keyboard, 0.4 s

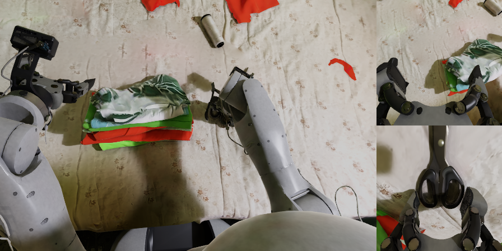R 271 843 312, 10 98 16, 87 0 -49, 81. L -169 600 293, 16 58 80, 98 2 -21, 121. Camera 854, 17 94 29, 98 -18 0

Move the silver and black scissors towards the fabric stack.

R> x33
